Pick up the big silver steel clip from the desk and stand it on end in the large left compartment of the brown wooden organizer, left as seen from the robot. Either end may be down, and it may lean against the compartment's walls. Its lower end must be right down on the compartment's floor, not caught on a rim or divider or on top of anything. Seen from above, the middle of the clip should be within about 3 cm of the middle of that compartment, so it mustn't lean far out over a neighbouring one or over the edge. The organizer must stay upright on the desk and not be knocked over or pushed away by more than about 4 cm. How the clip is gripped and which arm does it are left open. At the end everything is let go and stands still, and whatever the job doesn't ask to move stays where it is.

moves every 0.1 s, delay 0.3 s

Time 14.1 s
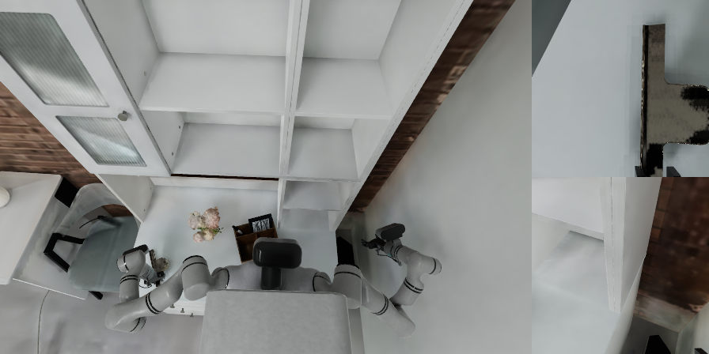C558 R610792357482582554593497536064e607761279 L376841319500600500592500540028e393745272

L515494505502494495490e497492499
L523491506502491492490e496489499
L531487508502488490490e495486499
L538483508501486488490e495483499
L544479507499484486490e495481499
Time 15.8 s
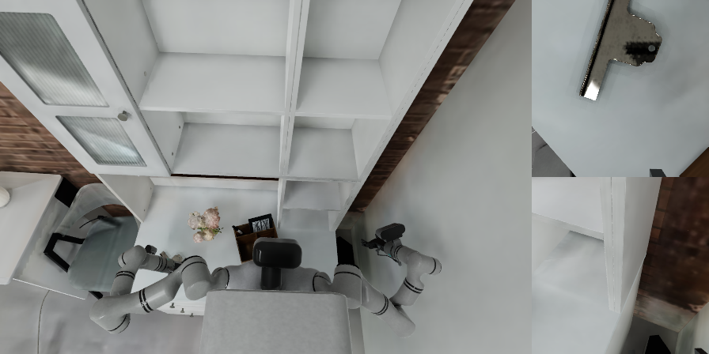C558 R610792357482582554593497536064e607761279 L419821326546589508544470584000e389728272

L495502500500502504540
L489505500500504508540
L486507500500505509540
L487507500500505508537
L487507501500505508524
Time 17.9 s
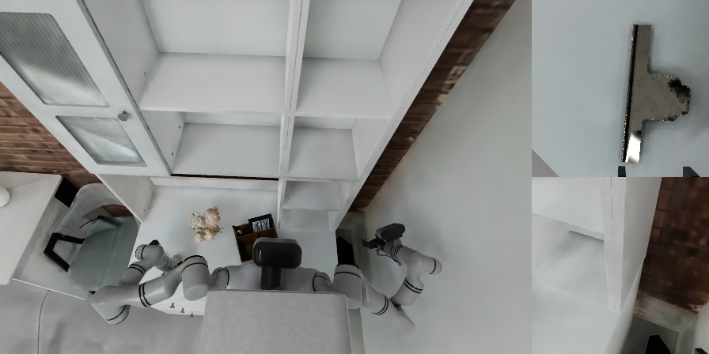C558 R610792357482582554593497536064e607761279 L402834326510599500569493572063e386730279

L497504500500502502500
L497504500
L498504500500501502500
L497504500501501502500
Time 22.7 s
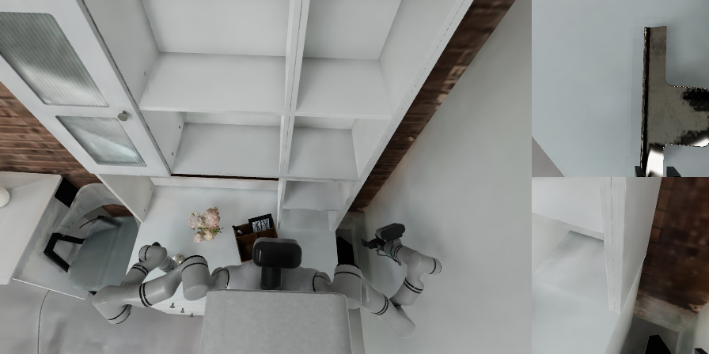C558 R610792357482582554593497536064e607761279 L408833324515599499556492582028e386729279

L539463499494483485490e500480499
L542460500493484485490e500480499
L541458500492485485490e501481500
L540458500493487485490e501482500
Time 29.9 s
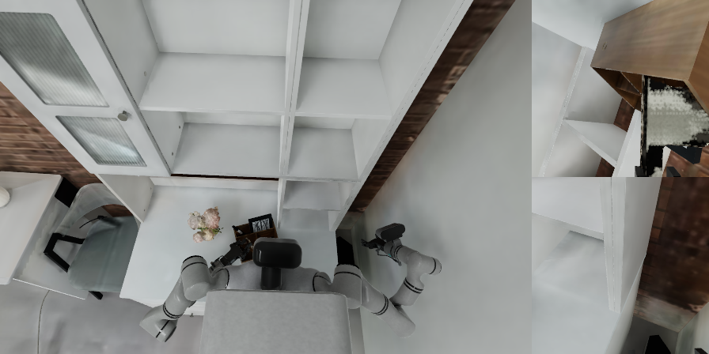C558 R610792357482582554593497536064e607761279 L479807356572498570434531569028e412766268

hold
hold
L500500501500500499521
L499500501500500499521
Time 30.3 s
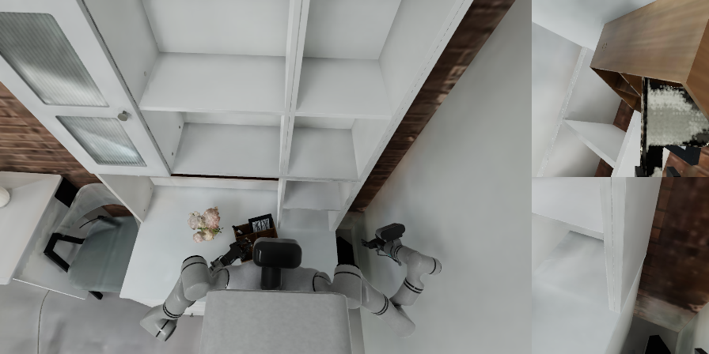C558 R610792357482582554593497536064e607761279 L479807356572498570435532569028e412766269

L497499503500500500528
L496500504499500500516
L497501502499500500513
L499502500500500501507
L499502500
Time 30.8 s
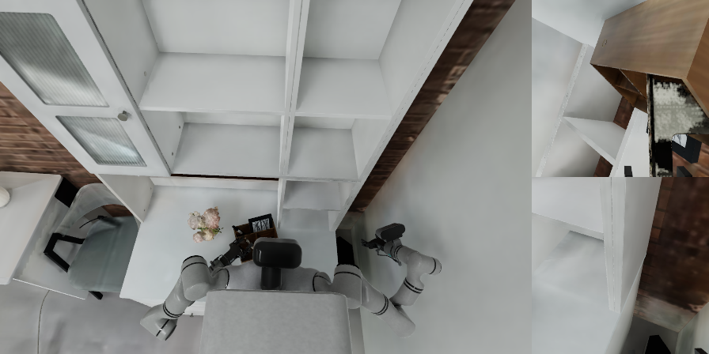C558 R610792357482582554593497536064e607761279 L479806357572497570435533569054e412767269

L499502500
L499502500
hold
L496498496
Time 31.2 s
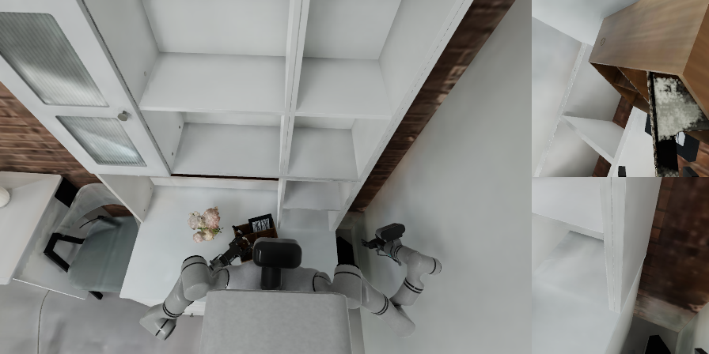C558 R610792357482582554593497536064e607761279 L478806357572497570435533568063e412766270

L493494493
L491492492
L491491492
L491491492
L491491491
L490491491
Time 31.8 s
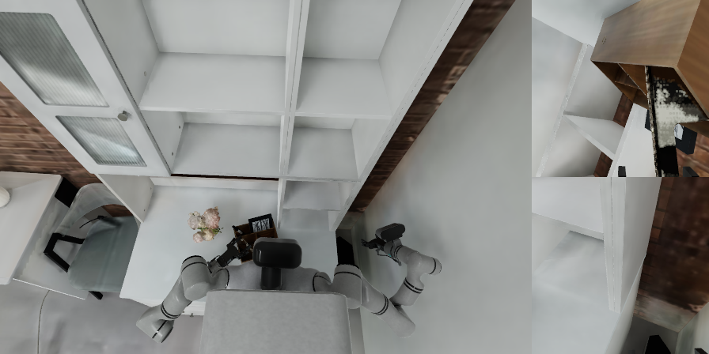C558 R610792357482582554593497536064e607761279 L476804355572498569435532569063e410763268

L490491492
L494494495
L498497498
hold
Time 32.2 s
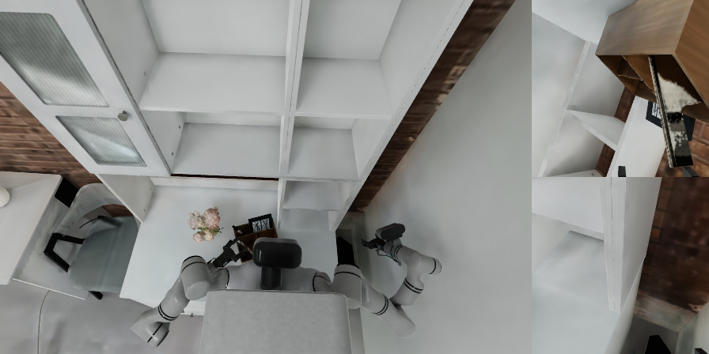C558 R610792357482582554593497536064e607761279 L472801351572498569435532569063e408760265

hold
hold
L496496497
L493492493
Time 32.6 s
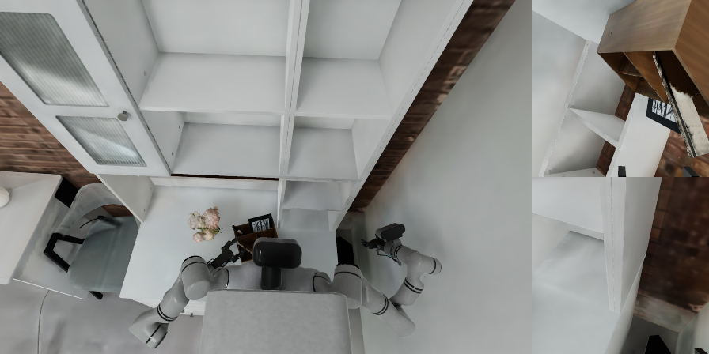C558 R610792357482582554593497536064e607761279 L471800350572498569435532569063e408758264

L491491492
L491491492
L491491492
L491491492
L492493493
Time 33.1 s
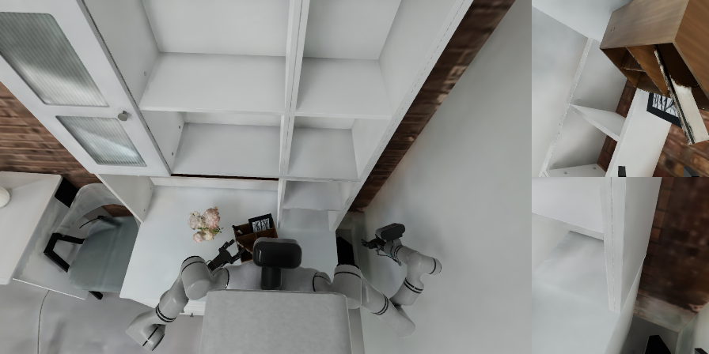C558 R610792357482582554593497536064e607761279 L468797348572497569435533569063e407755262

L496496496
L499499499
hold
hold
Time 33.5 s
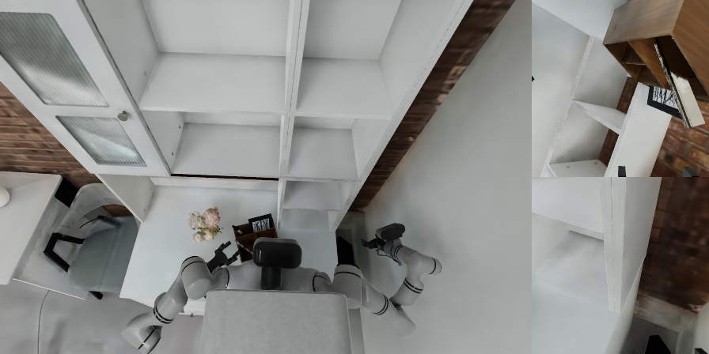C558 R610792357482582554593497536064e607761279 L465794345572498570435533568063e405751260

hold
hold
hold
hold
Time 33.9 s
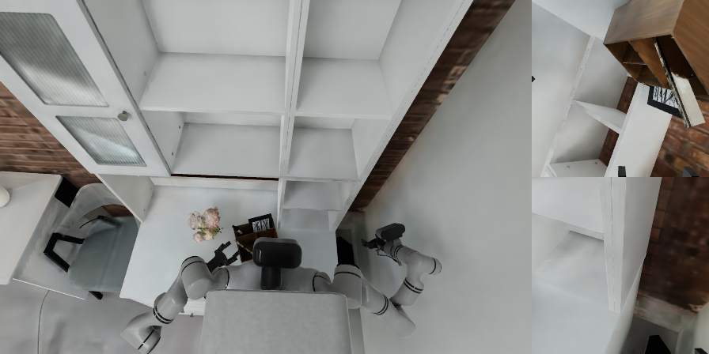C558 R610792357482582554593497536064e607761279 L465793345572498570435533568063e405751260

hold
hold
hold
hold
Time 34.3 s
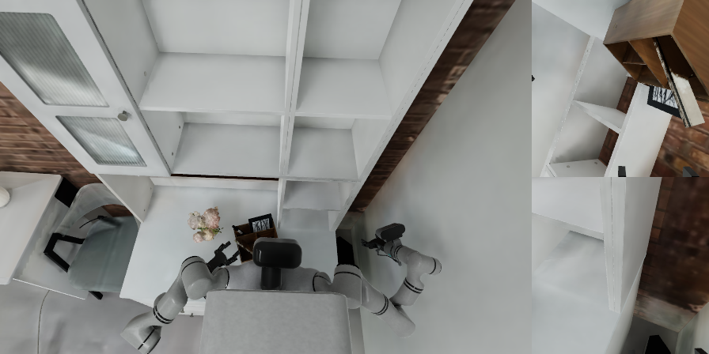C558 R610792357482582554593497536064e607761279 L465793345572498570435533568063e405751260

hold
hold
hold
hold
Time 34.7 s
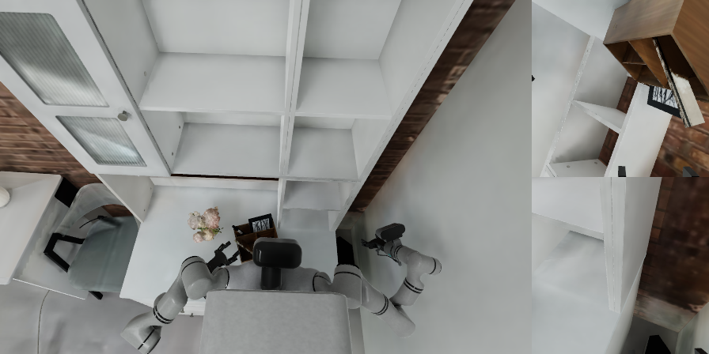C558 R610792357482582554593497536064e607761279 L465793345572498570435533568063e405751260

done
